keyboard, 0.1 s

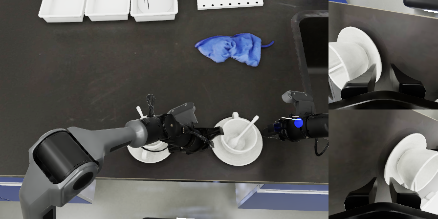R 244 810 305, -58 79 20, -82 -56 -13, 24. L 60 814 274, 52 85 9, -84 53 -11, 24. Camera 853, -7 90 43, 100 7 0

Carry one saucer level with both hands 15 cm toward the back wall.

R> r1 L> f1
